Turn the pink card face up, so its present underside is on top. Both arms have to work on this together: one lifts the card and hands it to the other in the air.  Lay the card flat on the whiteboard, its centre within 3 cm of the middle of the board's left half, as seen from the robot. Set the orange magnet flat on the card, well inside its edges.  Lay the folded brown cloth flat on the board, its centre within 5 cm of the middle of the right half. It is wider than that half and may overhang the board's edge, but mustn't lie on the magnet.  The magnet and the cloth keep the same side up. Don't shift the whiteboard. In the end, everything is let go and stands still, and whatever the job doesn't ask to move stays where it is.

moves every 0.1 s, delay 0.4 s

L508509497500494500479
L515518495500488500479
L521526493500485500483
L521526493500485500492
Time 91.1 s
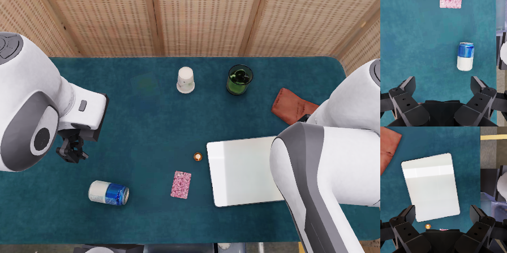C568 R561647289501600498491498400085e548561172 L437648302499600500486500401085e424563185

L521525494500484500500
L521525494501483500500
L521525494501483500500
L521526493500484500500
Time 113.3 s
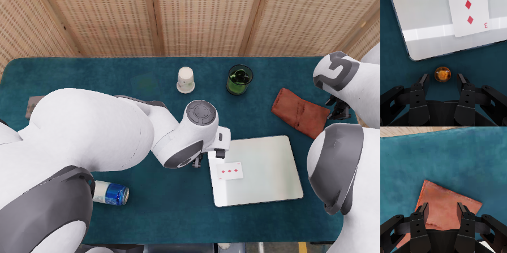C568 R622704349500600500490500400045e566580265 L505715311500600500489499401044e448567260

R506504506500501501500
R503506505
R505508504
R505506503
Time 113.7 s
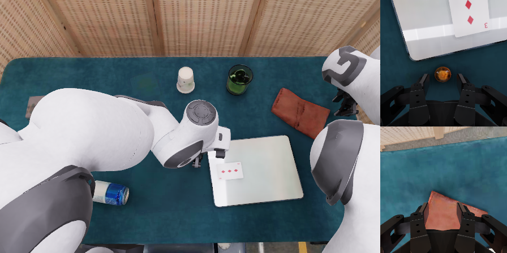C568 R629704352500600500489500401045e569583267 L505715311500600500489499401044e448567260

R504505504
R504505504
R504506503
R503504502
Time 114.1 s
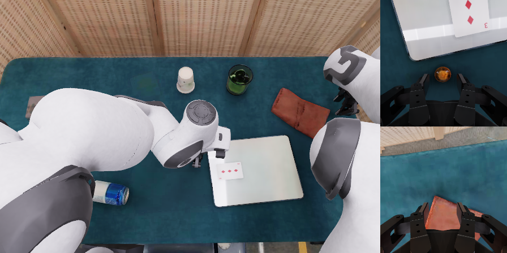C568 R631707353500600499488499401045e570586269 L505715311500600500489499401044e448567260

R501501502
hold
hold
hold
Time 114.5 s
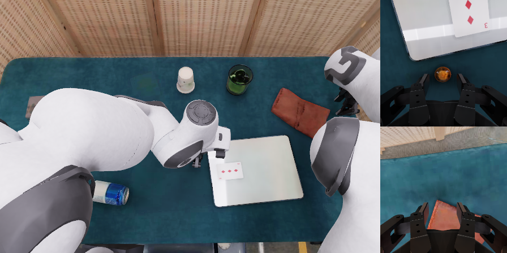C568 R632709354500600500488500401045e571588270 L505715311500600499489499401044e448567260

hold
L500503500501500500500
L501506501
L500507500
L500507500
L500506501
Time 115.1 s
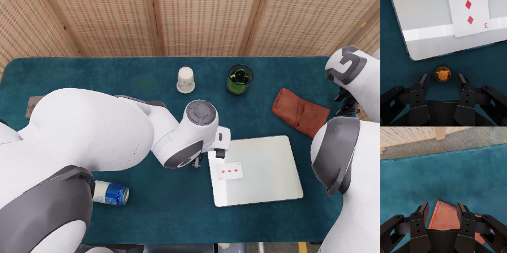C568 R632709355500600500488500401045e572589270 L505715312500600500489500401044e448567261

L500505501
L500504500
L500503500
L500504500
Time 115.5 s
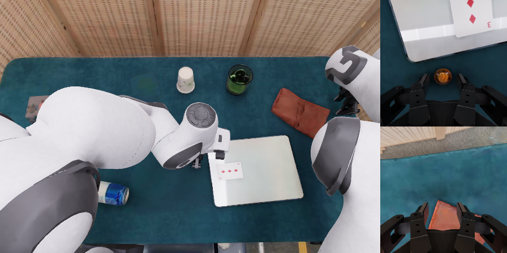C568 R632709355500600500488500401045e572589270 L505718312500600500489500401044e449568262

L500504500
L500503501
L500503500
L500503500
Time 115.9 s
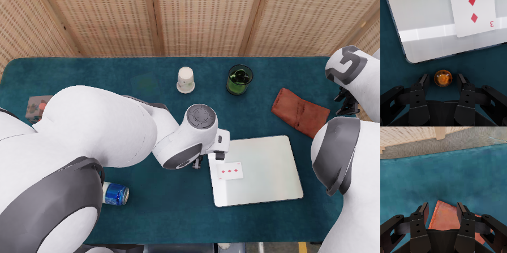C568 R632709355500600500488500401045e572589270 L505719312500600500489500401044e449569263

L500504500
L500500500
hold
L500499500
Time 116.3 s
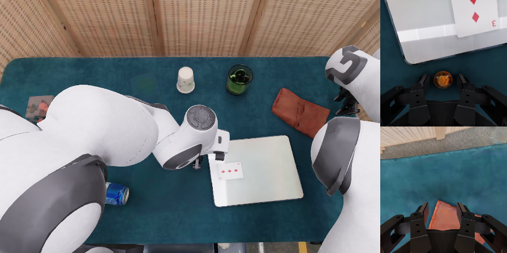C568 R632709355500600500488500401045e572589270 L505720312500600500489500401044e450570264

hold
L500499500500500500485
L500498500499500500485
L499497500499500500489
L498499499
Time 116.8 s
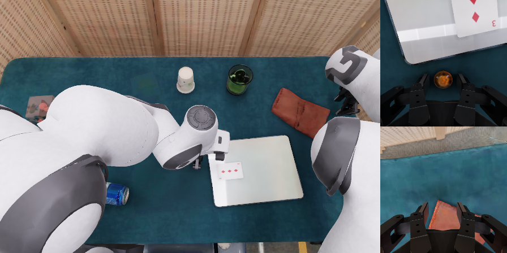C568 R632709355500600500488500401045e572589270 L505720312500600500489500401044e450570264

hold
hold
L500496500
L500493500
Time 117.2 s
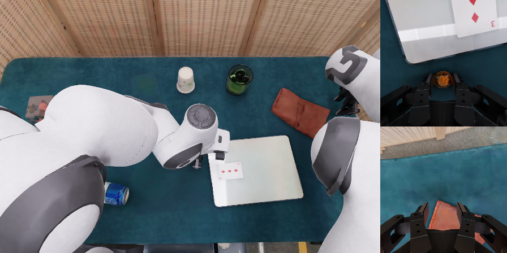C568 R632709355500600500488500401045e572589270 L505720312500600500489500401029e449569264

L500484500500500500471
L499479499500500500471
L498485499500500500472
L499495499500500500472
L500503499500500500472
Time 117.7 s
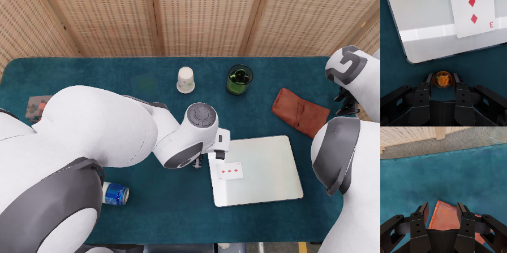C568 R632709355500600500488500401045e572589270 L505718312500600500489500401028e449568262

hold
hold
hold
L507493498500498500490
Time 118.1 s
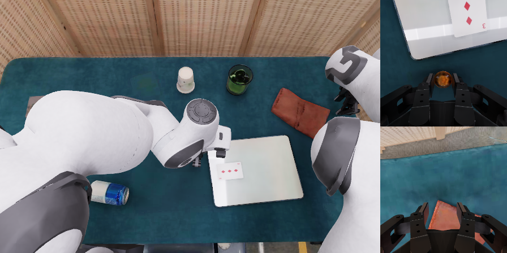C568 R632709355500600500488500401045e572589270 L505713311500600500489500401028e447566259

L514487494500497500490
L523488489500496500490
L527494486500494500490
L529500486500493500490
L529499487500494500490
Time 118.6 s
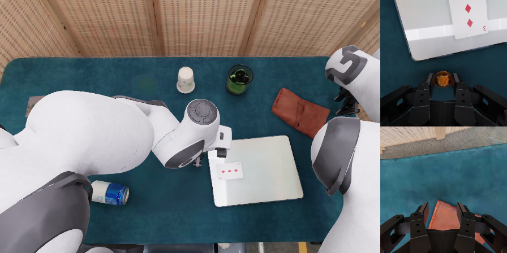C568 R632709355500600500488500401045e572589270 L506712311500600500490500400028e448566258

L529498488500494500490
L529498488500494500490
L528504489500494501490
L527509489500494501490
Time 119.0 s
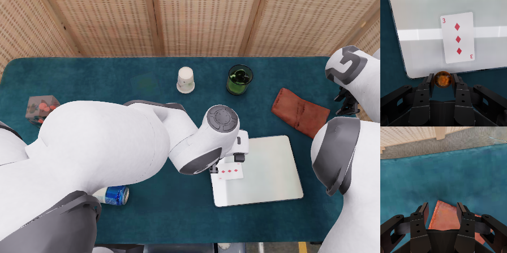C568 R632709355500600500488500401045e572589270 L518709305500600500499500400028e451566256

L515517495500497500490
L505520500
L497517504
L500511501
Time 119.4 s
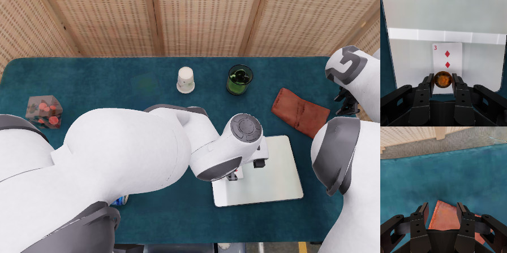C568 R632709355500600500488500401045e572589270 L530710300500600500508500400028e456568256

L502503499500500500518
L501501500500499500518
L500500501500499500518
L501499500500500500511
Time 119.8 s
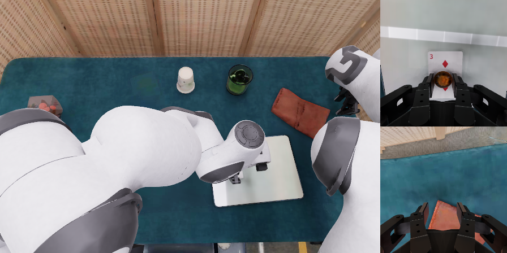C568 R632709355500600500488500401045e572589270 L532717299500600500509500400028e461572260

L501493500
L500486500
L499475500
L499469499
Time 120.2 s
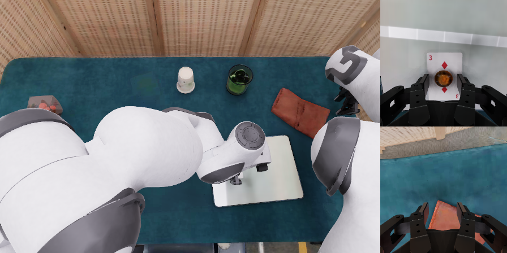C568 R632709355500600500488500401045e572589270 L532717299500600500510500400045e461572260

L499480498
L499495498
L499505499
L500502501
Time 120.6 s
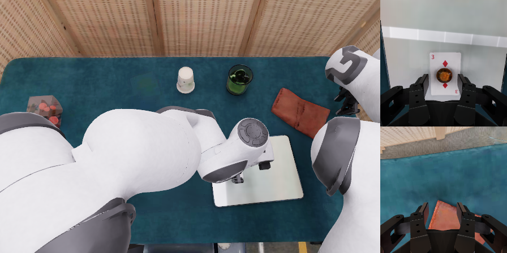C568 R632709355500600500488500401045e572589270 L533709300501600501510501400046e459569257

hold
hold
hold
hold
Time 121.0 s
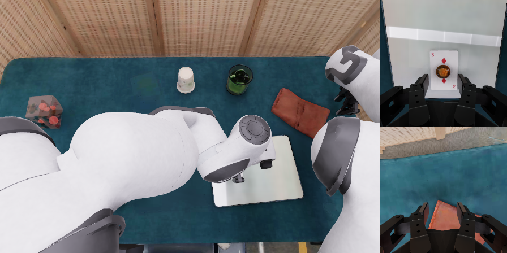C568 R632709355500600500488500401045e572589271 L532708299500600500510500400046e457567255

R500503499
R500506499
R500508499500501500500
R500508500
R500507500
R500507500
R501507500
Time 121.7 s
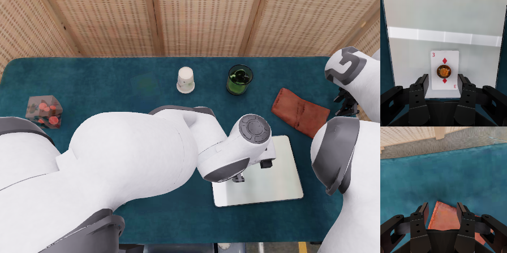C568 R632710354499600499488499401045e572589271 L532707299500600500510500400046e457567255

R501507500
R500504500
R500505500
R500506500
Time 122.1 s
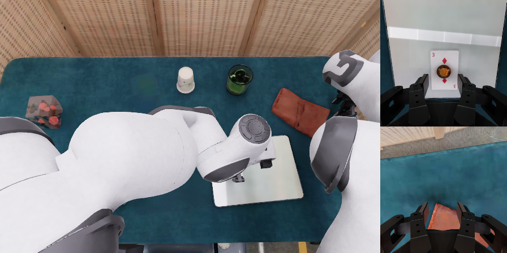C568 R632713354499600499487499401045e572591272 L532707299500600500510500400046e457567255

R500507500
R500506501
R500505501
R501506501
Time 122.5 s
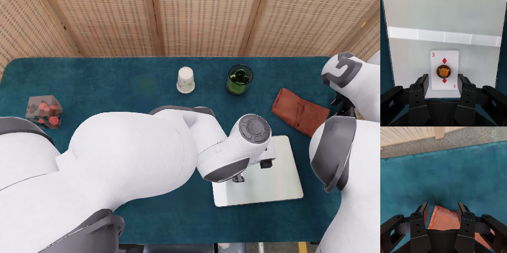C568 R632716354499600499487499401045e573592272 L532707299500600500510500400046e457567255

R501506500
R500504501
R499502501
R500503501
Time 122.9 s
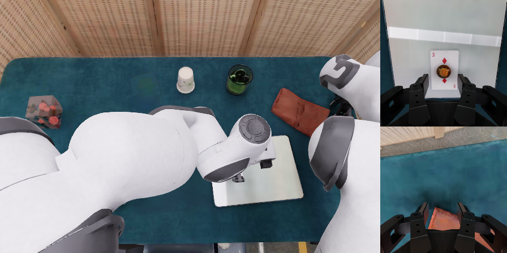C568 R632718354499600499487499401045e573593273 L532707299500600500510500400046e457567255

R501503500
R501503501
R500502501
R500503501
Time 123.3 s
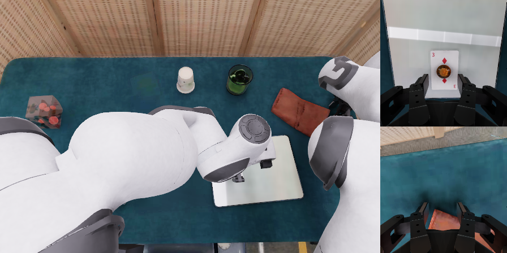C568 R632720354499600499488499401045e573594274 L532707299500600500510500400046e457567255

R500504500
R500504500
R500500500
hold
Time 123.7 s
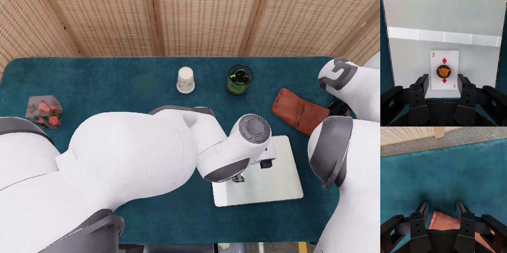C568 R633721354499600500487499401045e573595274 L532707299500600500510500400046e457567255

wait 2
R500499500 L506500511500501500500
R500498500 L512501522500503500500
R496498499 L517503532500503500500
R493498498 L517505532500503500500
R490499497 L516503531500504500500
R490499498 L516502531500504500500
R489499499 L517503532500503500500
R488499501 L517504532500503500500
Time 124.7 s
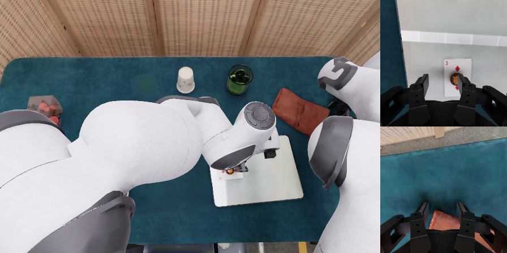C568 R632721354499600500488500401045e573594274 L537707308501600500506500400046e460571259

R487499501 L517504532500504500500
R488499500 L516503532500504500500
R488499500 L517503531500503500500
R488499500 L517503531500503500500
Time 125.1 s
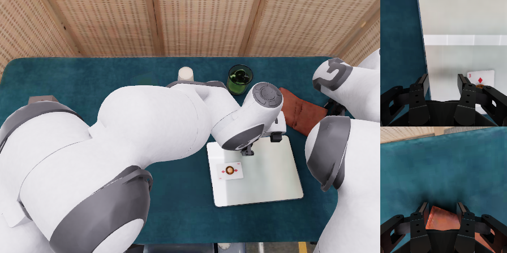C568 R628721354499600500488500401045e571593273 L543708321502600500501500400046e463577266

R493499500 L517503531500504500500
R498499499 L517504532500504500500
R504498499 L517504532500503500500
R505498500 L518504531500503501500
